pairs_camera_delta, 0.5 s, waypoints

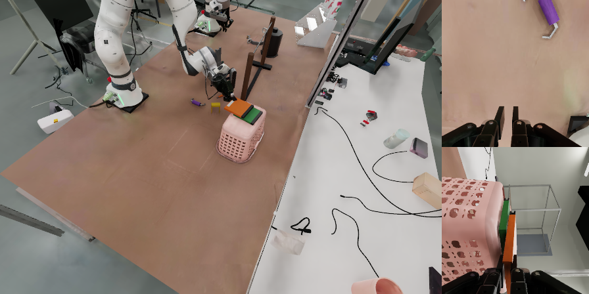R 67 -238 1020, 47 74 -48, 5 -57 -82, 12. L 29 -861 1474, 6 37 93, -90 -39 21, 14. Camera 871, 6 -58 -81

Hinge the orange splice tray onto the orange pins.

R: position x=-22 y=-140 z=-95 rotation rx=-21.6 ry=-21.7 rz=-0.4 grip=-12 | L: position x=+0 y=+0 z=+0 grip=-1
